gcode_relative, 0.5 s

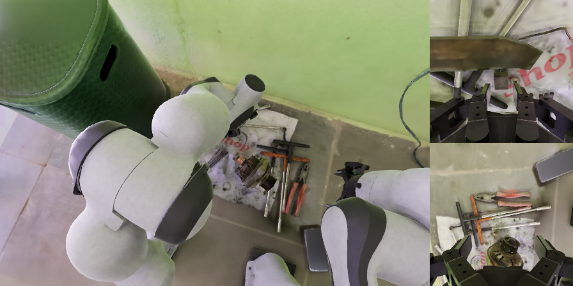R 335 -228 335, 3 0 -100, -100 0 -3, 85. L 474 129 44, -25 17 -95, -63 -78 2, 32. Camera 231 80 921, 20 7 -98, 34 -94 0

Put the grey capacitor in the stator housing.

T2 G91 G1 X-0.1 Y0.0 Z0.0 A0.0 B0.1 C-0.2 S32.0
